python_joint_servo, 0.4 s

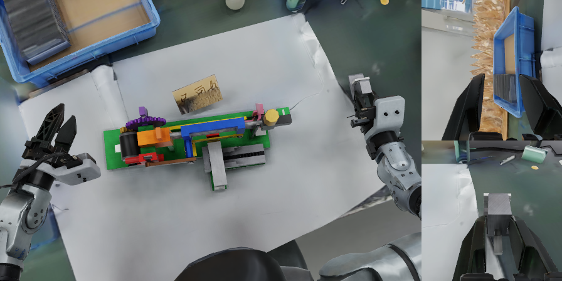R joints -22 -83 70 8 94 -45 -4, 284 -366 54, 92 -14 -36, -14 -99 2, 20. L joints -87 94 -95 3 -13 -23 8, 377 192 185, 82 -51 -26, -31 -2 -95, 36. Camera 155 4 824, 17 -5 -98, -30 -95 0
right.servo_j([-0.382, -1.443, 1.227, 0.141, 1.641, -0.782, -0.073])
right.gripper.move(0.020)
left.servo_j([-1.511, 1.637, -1.651, 0.048, -0.221, -0.409, 0.141])
left.gripper.move(0.036)

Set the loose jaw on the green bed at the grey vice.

right.servo_j([-0.189, -1.705, 1.241, -0.084, 1.674, -1.009, 0.165])
right.gripper.move(0.000)
